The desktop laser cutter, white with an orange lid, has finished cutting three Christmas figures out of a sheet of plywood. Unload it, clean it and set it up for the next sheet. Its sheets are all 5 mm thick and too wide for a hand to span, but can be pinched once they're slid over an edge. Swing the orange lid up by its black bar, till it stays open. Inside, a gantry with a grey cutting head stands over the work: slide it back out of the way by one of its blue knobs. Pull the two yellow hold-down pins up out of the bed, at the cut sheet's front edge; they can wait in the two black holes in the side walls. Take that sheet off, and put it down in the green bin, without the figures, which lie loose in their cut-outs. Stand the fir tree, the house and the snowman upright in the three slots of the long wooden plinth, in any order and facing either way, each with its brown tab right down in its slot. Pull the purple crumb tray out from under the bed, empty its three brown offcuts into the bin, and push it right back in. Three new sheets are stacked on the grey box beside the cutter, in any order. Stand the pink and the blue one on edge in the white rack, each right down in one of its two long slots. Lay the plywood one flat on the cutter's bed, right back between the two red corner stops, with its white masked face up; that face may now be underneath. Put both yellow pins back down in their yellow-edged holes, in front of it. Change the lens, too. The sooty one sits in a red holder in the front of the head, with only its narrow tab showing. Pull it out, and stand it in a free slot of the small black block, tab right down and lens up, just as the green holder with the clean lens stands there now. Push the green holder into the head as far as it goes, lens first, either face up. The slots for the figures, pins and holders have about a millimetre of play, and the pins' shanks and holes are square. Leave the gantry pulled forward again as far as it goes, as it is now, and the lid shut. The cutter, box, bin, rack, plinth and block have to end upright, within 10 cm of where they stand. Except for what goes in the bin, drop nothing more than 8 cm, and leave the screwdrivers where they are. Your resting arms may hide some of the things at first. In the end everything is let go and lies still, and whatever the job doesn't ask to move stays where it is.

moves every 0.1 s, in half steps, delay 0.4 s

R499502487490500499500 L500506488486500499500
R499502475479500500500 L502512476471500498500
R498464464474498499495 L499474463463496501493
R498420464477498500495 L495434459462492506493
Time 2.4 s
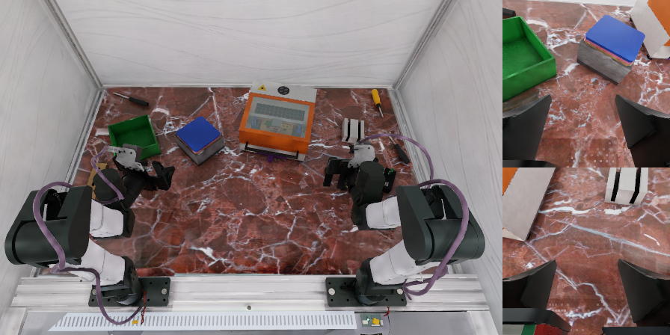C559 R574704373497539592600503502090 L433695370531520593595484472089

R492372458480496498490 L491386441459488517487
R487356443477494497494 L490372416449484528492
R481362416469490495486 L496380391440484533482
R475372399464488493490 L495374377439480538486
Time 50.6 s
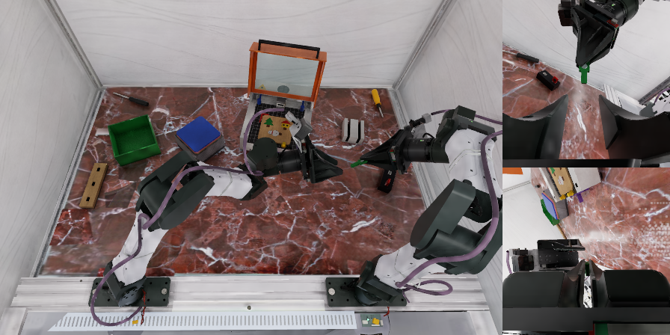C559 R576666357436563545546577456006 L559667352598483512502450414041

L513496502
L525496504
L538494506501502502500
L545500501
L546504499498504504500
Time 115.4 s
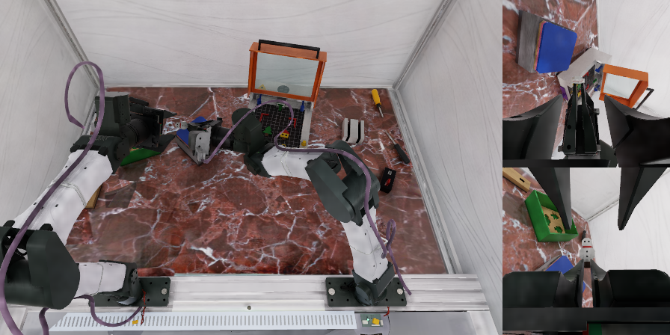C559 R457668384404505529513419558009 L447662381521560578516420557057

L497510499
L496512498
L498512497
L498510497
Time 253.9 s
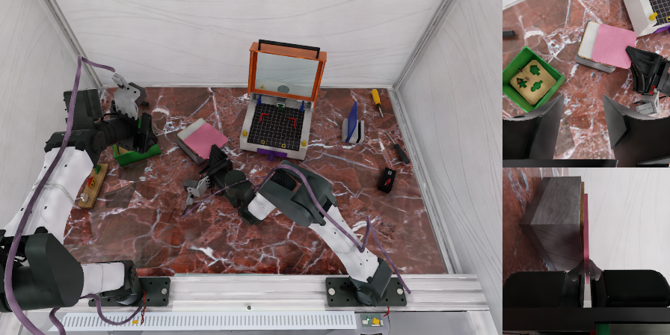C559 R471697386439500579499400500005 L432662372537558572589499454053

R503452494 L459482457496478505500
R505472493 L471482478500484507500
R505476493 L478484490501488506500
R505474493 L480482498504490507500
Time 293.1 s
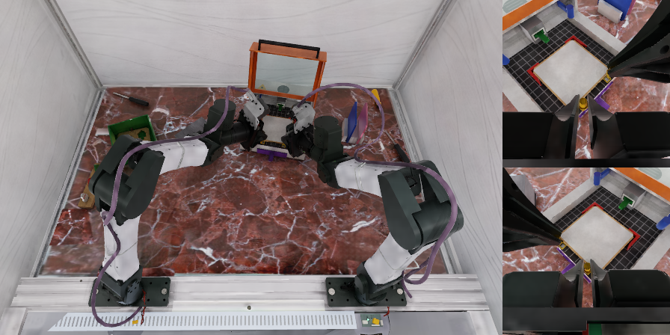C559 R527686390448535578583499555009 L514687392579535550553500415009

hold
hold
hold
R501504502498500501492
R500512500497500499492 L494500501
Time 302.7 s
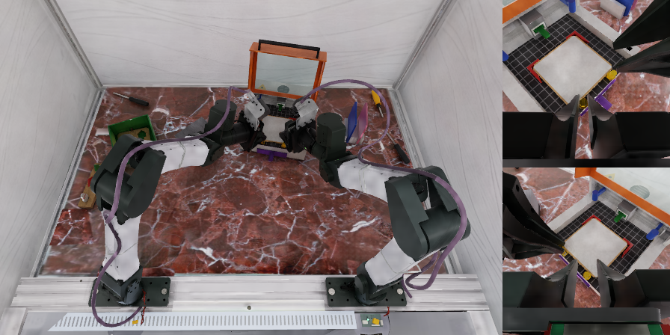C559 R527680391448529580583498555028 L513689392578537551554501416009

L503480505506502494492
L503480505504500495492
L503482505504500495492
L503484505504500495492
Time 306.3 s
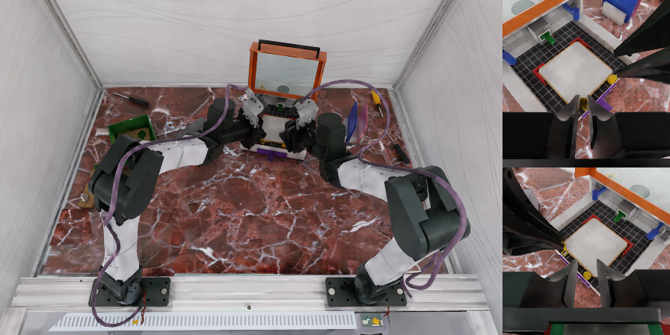C559 R527680390448530580583498555028 L513686393578535552555501417009

L499506498
L499504498
L499504498
L501504497
L502504499
L502504499
L503504498
L502504499
L502504499
L500504500
L500504500
hold
L500504500
hold
hold
hold
L500504500
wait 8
L500508500498502501492
L500514500
L497522499498502504492
L497526499496502505492
L496532498494502506492
L498538497494502506492
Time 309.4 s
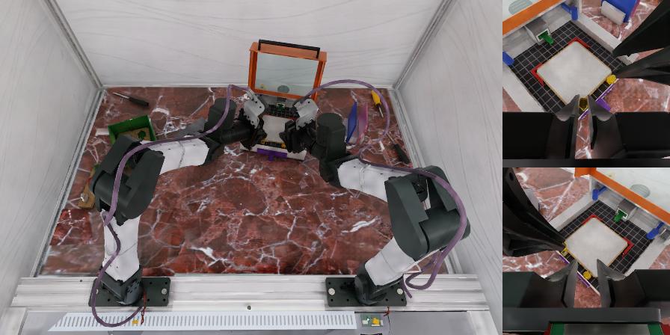C559 R527680390448530580583498555028 L514687393578535552555500417009

L494538494494502506492
L493538492492502507492
L492538491492500507492
L492538491492500507492
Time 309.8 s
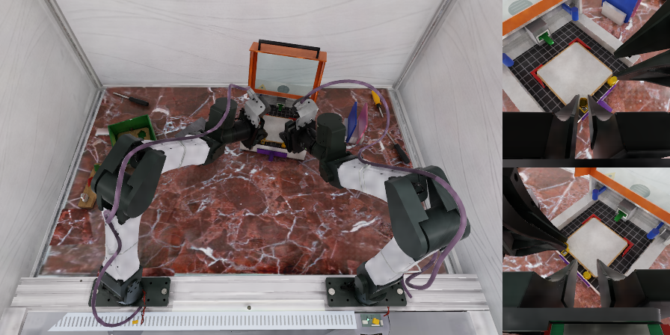C559 R527680390448530580583498555028 L514687394578535552555500417009

L492538491492500507492
L492538491492500507492
L492538491492500507492
L491536489492500507492
L491536489492500507492
L491536489491500508492
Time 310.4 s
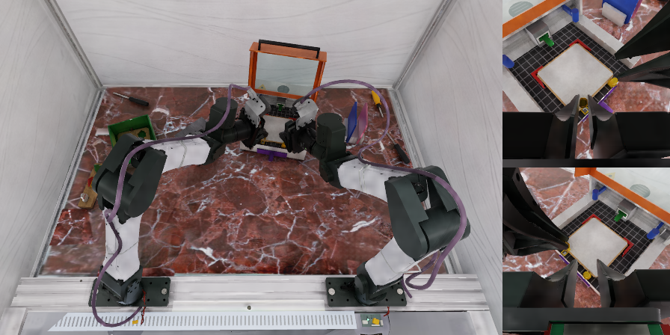C559 R527680390448530580583498555028 L515687394578534552555501417009

L491536489491500508492
L491536489491500508492
L491534489490500506492
L491534489490500506492
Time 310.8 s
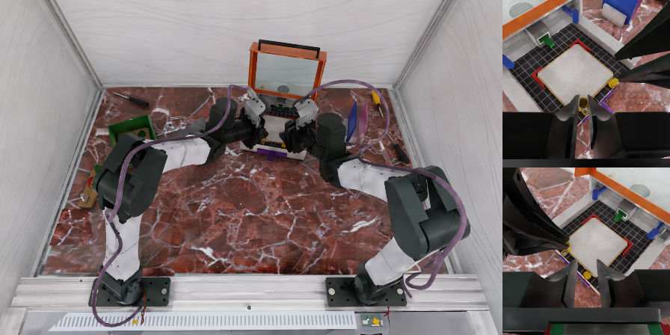C559 R527680390448530580583498555028 L515687394579534552555501416009

L491534489490500506492
L491534489490500506492
L491534489491500508492
L489528490492500507492
L489520490493502504492
L487514489493502504492
L487506489495502503492
L487500489
L487494489497502502492
L488494488
L488494488
L488494488
L488494488
L488494488
L490496487
L494496490
L496494493
L498492501
L503480505507500496492
L506480506506500494492
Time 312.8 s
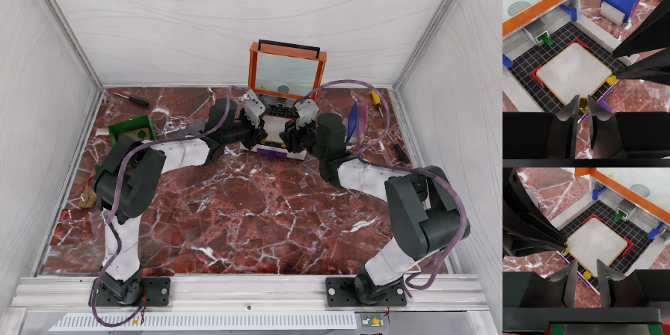C559 R527680390448530580583498555028 L514687393579534551554501416009

L505480504506500494492
L505480504506500494492
L505480504506500494492
L506480506504500495492
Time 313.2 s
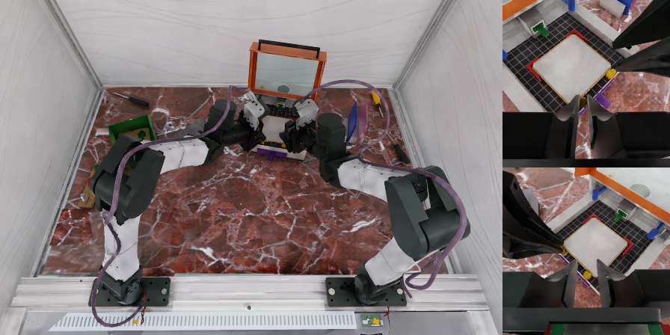C559 R527680390448530580583498555028 L513689392578538550554500416009

L506480506504500495492
L505480504504500495492
L505480504504500495492
L505482504
L501496497493500511492
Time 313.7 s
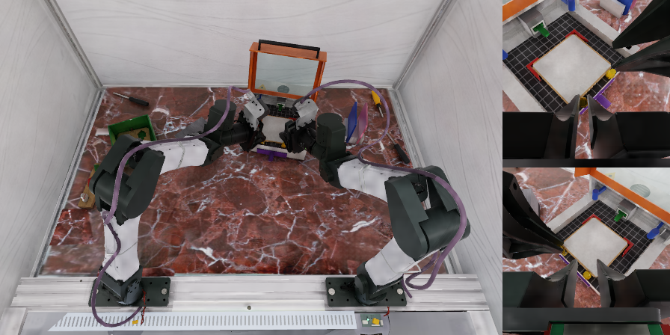C559 R527680390448530580583498555028 L513689392578538550554500416009

L497510490483500526492
L500504496480500530492
L499498503483500531492
L504496507493500523492
L508492514504498514492
L506502515508498509492
L505506516510498508492
L505502520510498506492
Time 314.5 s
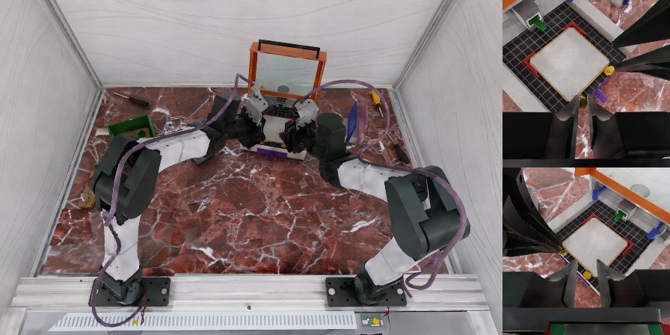C559 R527680390448530580583498555028 L513687391575549545554496416009

L505500520510498506492
L505500520510498506492
L505500520510498506492
L507500519510498506492
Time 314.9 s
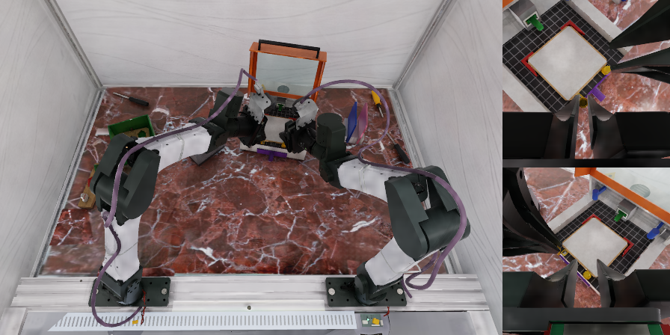C559 R527680390448530580583498555028 L513687391574551544553495416009

L506500515506498503492
L505502509
L501502506
hold
hold
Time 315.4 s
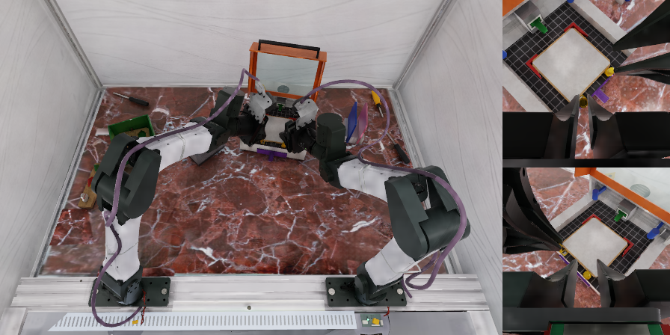C559 R527680390448530580583498555028 L513686392573551546554499416009

L501496502
hold
L503496501
L504498500
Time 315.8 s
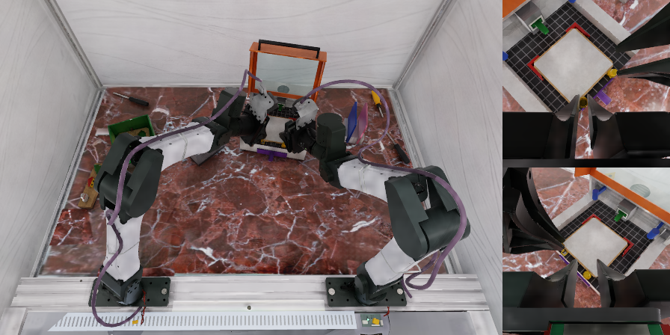C559 R527680390448530580583498555028 L514687393572552547554501416009

L503498498
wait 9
L500506500
L500512500
L500516500498500501492
L500522500497500502492
L499526498
L499526498495500503492
L499522498
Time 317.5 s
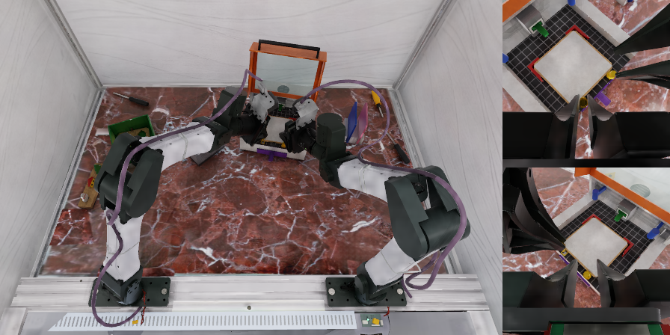C559 R527680390448530580583498555028 L514687393572551547554501416009

L499522498497500502492
L499516498
L499512498
L497508499
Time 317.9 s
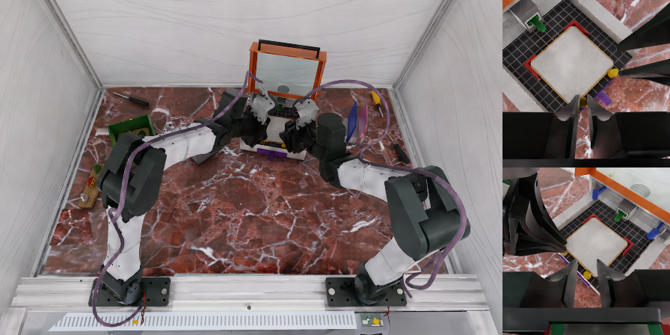C559 R527680390448530580583498555028 L514689393572552546554500416009

L499508498
L499508498
L497508499
L499508498
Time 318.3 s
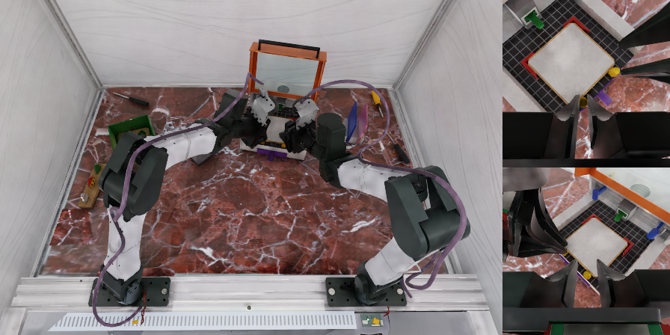C559 R527680390448530580583498555028 L514691393571553546554500416009

L499506498
L497504499
L497504499
hold
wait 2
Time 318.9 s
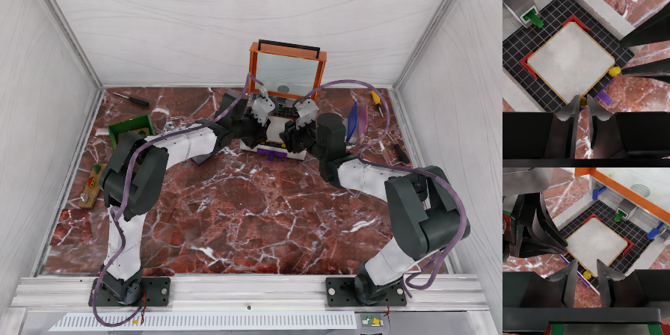C559 R527680390448530580583498555028 L514691393571554545554500416009

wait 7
L499506498
L502508499
L502508499498500501520
L499508498498500501520
L499504498498500501518
L500502500
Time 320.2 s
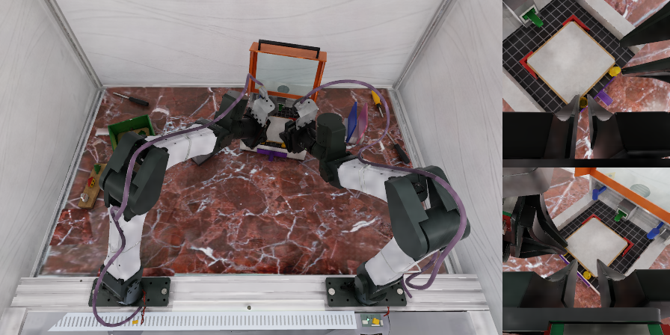C559 R527680390448530580583498555028 L514692393571553546554500416009

L500486500502500499500
L500472500505500497500
L500450500509500495500
L501430502512500493500
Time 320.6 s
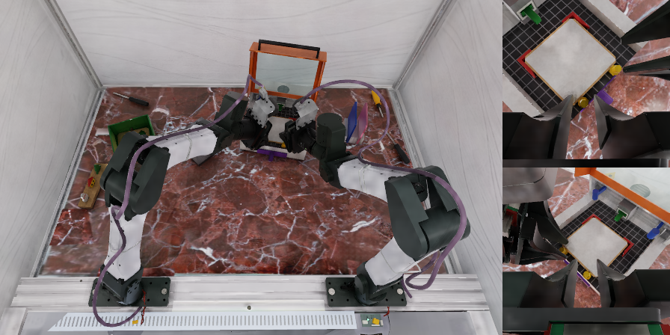C559 R527680390448530580583498555028 L514693393571554545554499416027

L501420502514500492500
L501410502516500491500
L499418503514500492500
L501434502512500493500
L501448502509500495500
L500454500507500496500
L500456500507500496500
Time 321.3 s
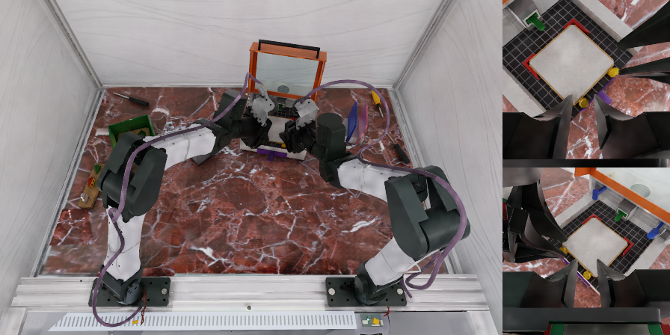C559 R527680390448530580583498555028 L514690393572552546554500416028

L501454502509500495500
L500458500507500496500
L500466500505500497500
L500482500
hold
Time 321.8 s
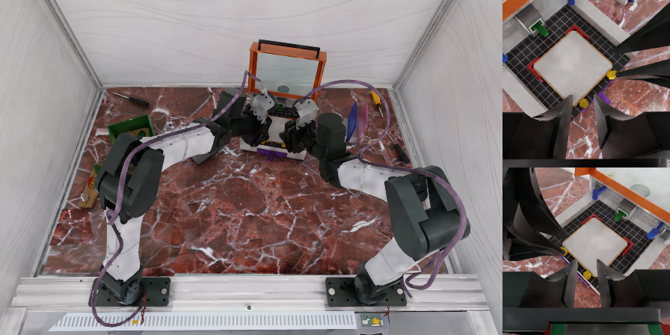C559 R527680390448530580583498555028 L514687393572550547554501416028

L501506502
L501508502
L501506502
L501504502
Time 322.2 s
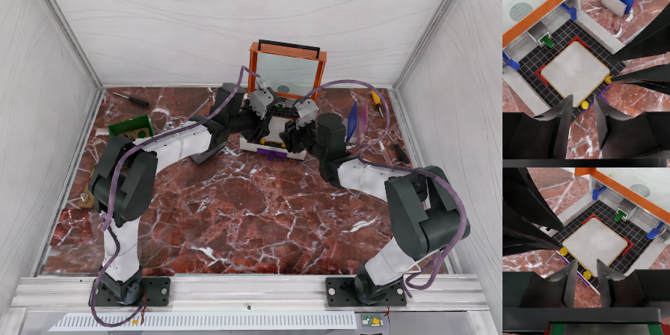C559 R527680390448530580583498555028 L514681393573547549554503416028

L502504503
L502504503
L502502503
L502504503
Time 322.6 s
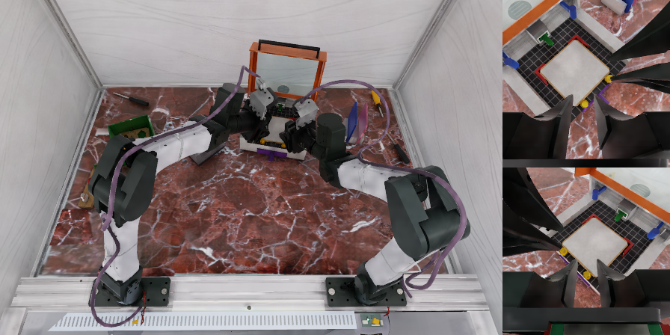C559 R527680390448530580583498555028 L514681393573548549554503416028

L501506502
L501508502
L500510500
L500510500
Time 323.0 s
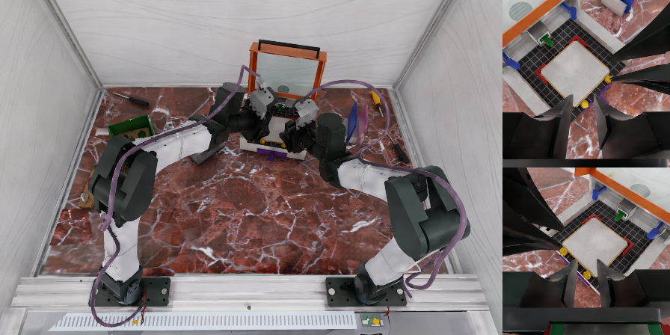C559 R527680390448530580583498555028 L514681393573548549554503416028

L500508500
L500506500
hold
hold
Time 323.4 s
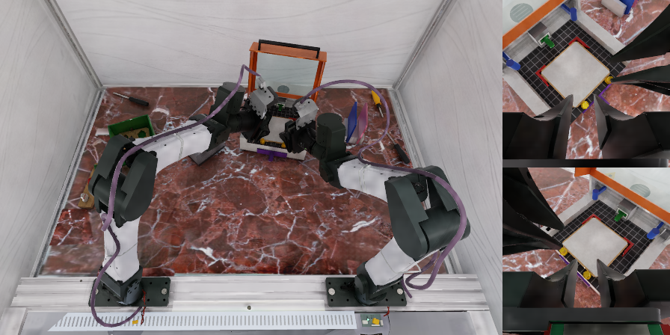C559 R527680390448530580583498555028 L514680393573547549554503416028

hold
R504500502 L480496498500492500500
R506500503500504500500 L462494494498486501500
R503500521501514502500 L422488478495474503500
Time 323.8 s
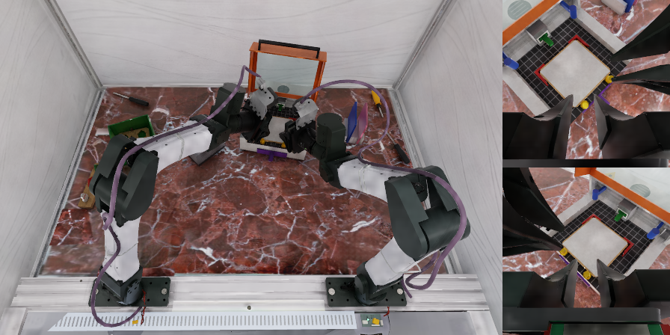C559 R527680390448530580583498555028 L514682393573548548554502416028

R500500539501526502500 L392476459492466502500
R480500572501542502500 L356448445492454502500
R461488604506554503500 L336432441494448501500
R445474627511560507500 L323438432490444503500
R444478630512564509500 L317458422485444506500
R453486618511556510500 L318476414482446508500
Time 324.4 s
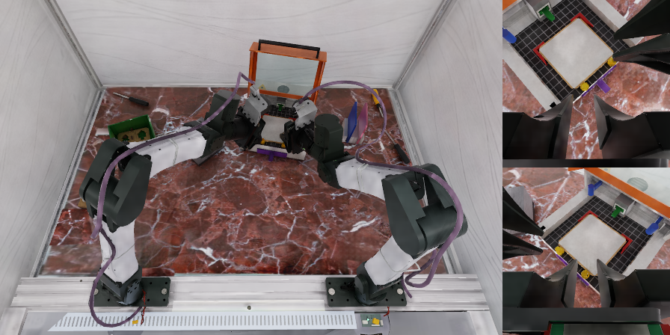C559 R527683392453532582586498550028 L506684388567553552561501421028

R460492602510546508500 L317486410477446509500
R479500579506530506500 L321488408477448509500
R495502566505520504500 L324488409478448506500
R502506555502512503500 L337492412478452506500
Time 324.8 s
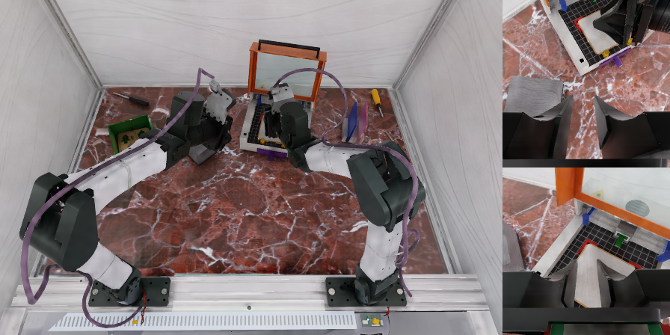C559 R515683409472528592595497530028 L482671379553553566578501437028

R502508550502506503500 L350498414480456505500
R501508546502504503500 L376504427481464504500
R506508545502506503500 L396506438483470503500
R509500534 L424506454487478501500
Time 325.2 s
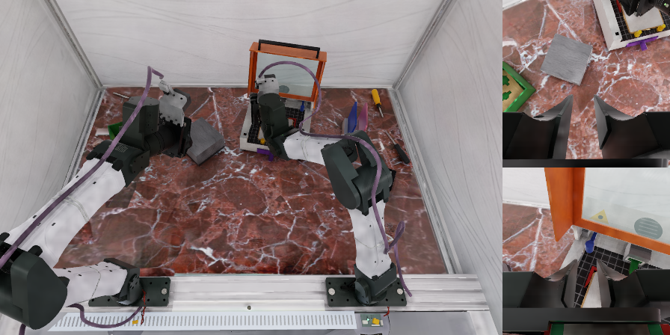C559 R509685421483525595598498518028 L456662369534556575591501458028

R506492526 L444502468491482501500
R506486515 L469500479496492500500
R506482515 L485496486
R506482515 L494492490
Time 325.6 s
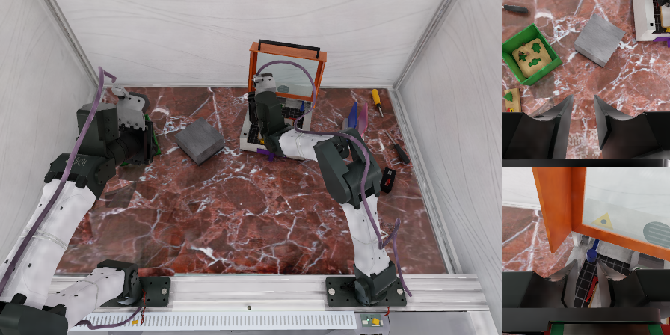C559 R508689426485525596599498516028 L437658361518559578597500477028

R506484515 L498492492
R505486513 L499492494
R507494508 L500492496
R504502502 L499494498
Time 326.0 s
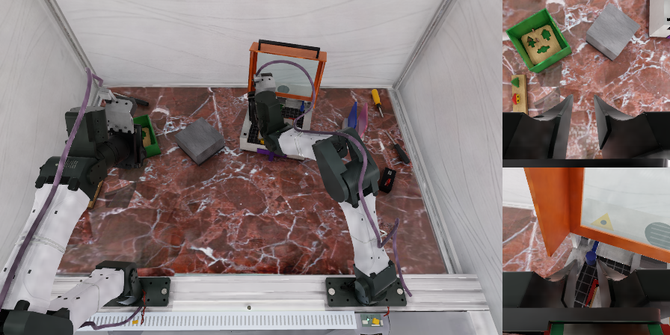C559 R508689427485526596599498516028 L431659358513562577599500483028

R500506500
R500504500
hold
hold
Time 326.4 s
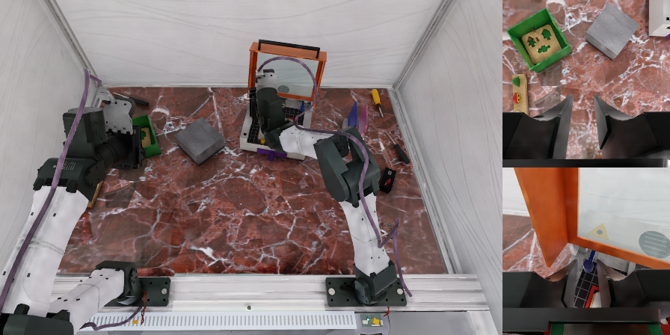C559 R509687429486524596599500515028 L431659357513562577599500483028

R498496501
R500496500
hold
hold
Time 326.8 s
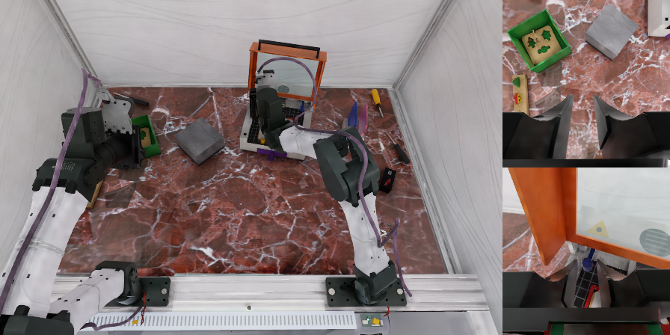C559 R509688429486525596599500515028 L431658357514562578598500482028

hold
R500498500502500499481
R500498500502500499481
R500496500502500499486
R498496501503500501495
R494494482503500501495
R489492465504500502495
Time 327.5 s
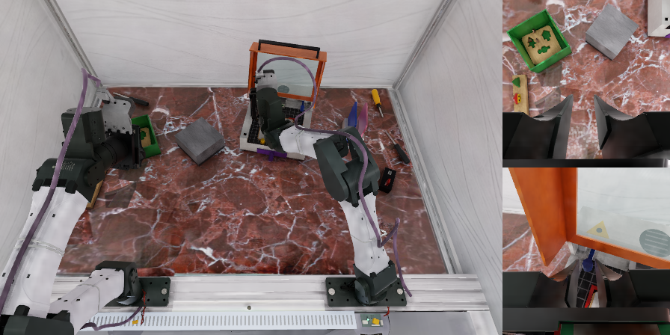C559 R509688429486524596599500514019 L431658357514562578598500482028

R487494443504502502504
R488494424
R485496411
R484496410
R484496410
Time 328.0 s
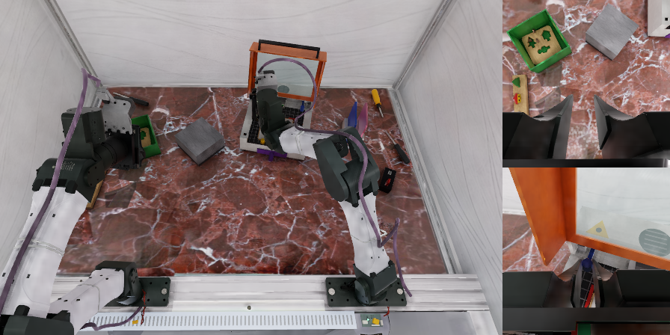C559 R509688428486523596599500514014 L431658357514562578598500482028

R485498411496500500500
R485500419
R484500426495498499500
R489500446
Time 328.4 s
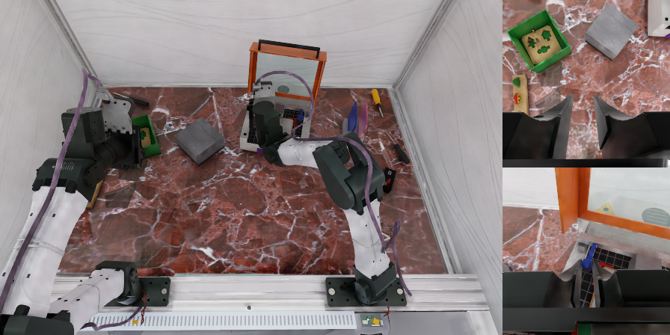C559 R507688417487522597599500514014 L431658357514562577598500482028

R494500462
R494500474
R495500475
R495500475
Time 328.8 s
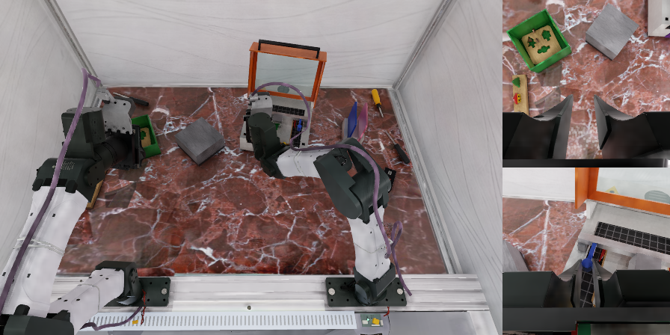C559 R505688408487523597599500513014 L431658357514562577598500482028

R496500477
R495500480
R497500488
R499500494
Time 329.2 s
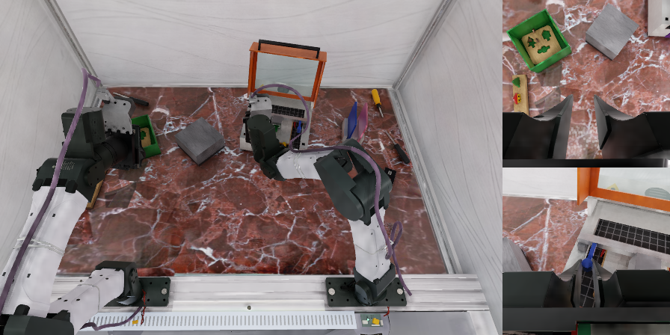C559 R504688406487523597599500513014 L431658357514562577598500482028

R500500496
R500500496
R500500496
R500500496
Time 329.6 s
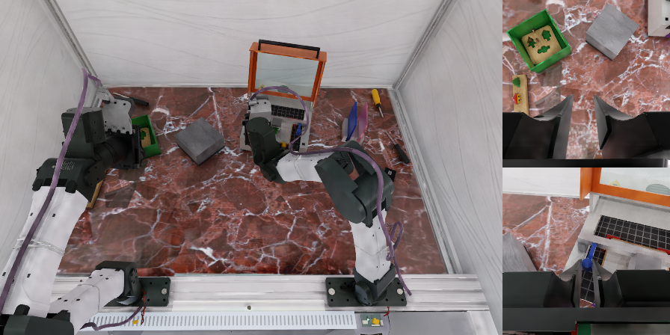C559 R504688404487523596599500513014 L431658357514562577598500482028

R502500496
R502500496
R500500496
R502500496
R502500496
R500500496499498498515
R501500497499498498515
R502498499500500500512
R501494506
R507492491
R510488473503502501500
R515482454499498491500
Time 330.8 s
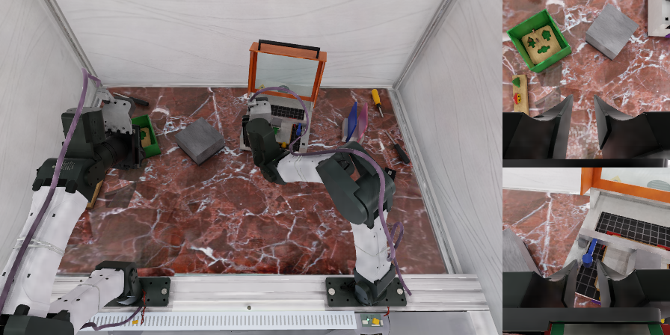C559 R504688403487525596599499514028 L431658357514562577598500482028

R513470446501492486500
R528454469500484465500
R547450493500478444500
R565434520499468424500
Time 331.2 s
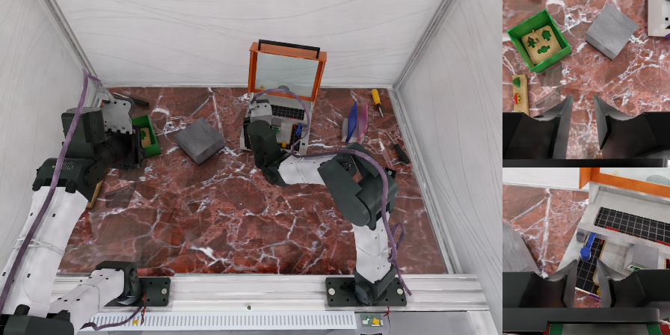C559 R505689400486527595599498515028 L431658357514562577598500482028

R578420533500460409500
R583394546503454403500
R578370550508448403500
R573364545511444403495
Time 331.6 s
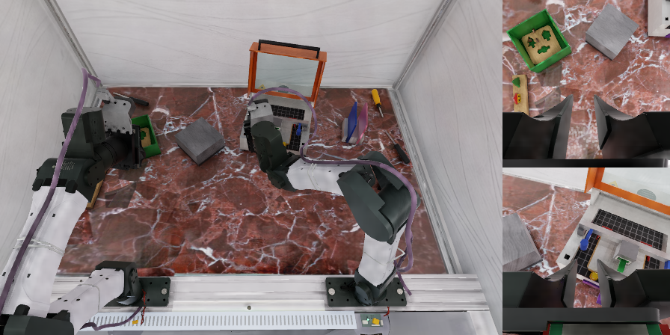C559 R508681394482528594596484523028 L431658357514562577598500482028

R572372544511442403495
R571382542511444408500
R568388541512446414500
R561396536512452426500
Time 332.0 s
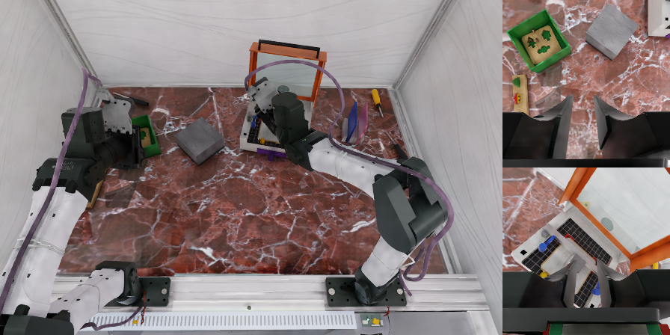C559 R521663400478534592576448537028 L431658357514562577598500482028

R554404533513456435500
R541420534512464449500
R530438540511472459500
R510480552505482474500
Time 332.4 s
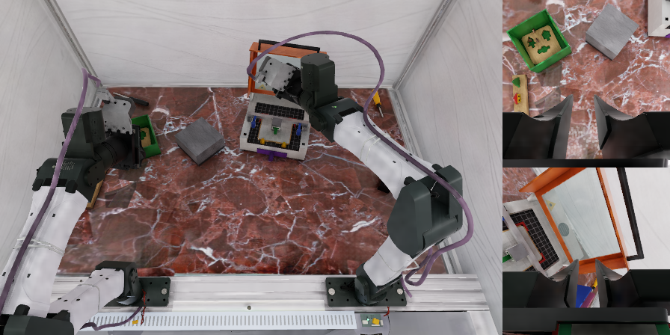C559 R532645406473537589545423546024 L431658357514562577598500482028

R495516566503488485500
R483546566497494490500
R480550561494496494500
R486526548
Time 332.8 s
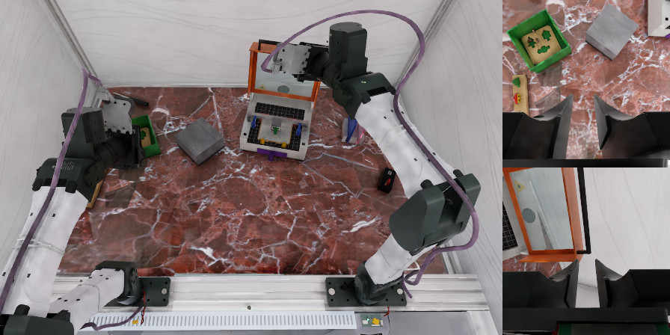C559 R541625410468536588515410542024 L431658357514562577598500482028

R492504535
R498496524
R500496523
R497496523
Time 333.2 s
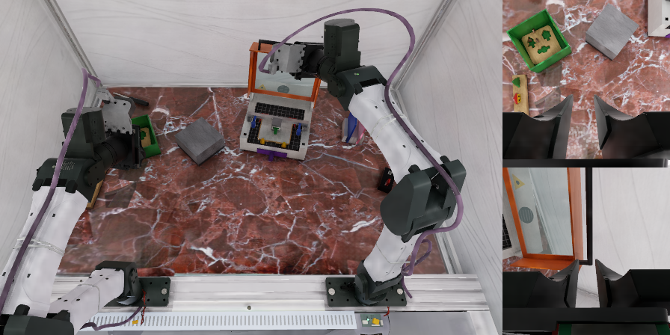C559 R539631417467540586509411545024 L431658357514562577598500482028

R497498523
R496500521
R497508515
R499506510
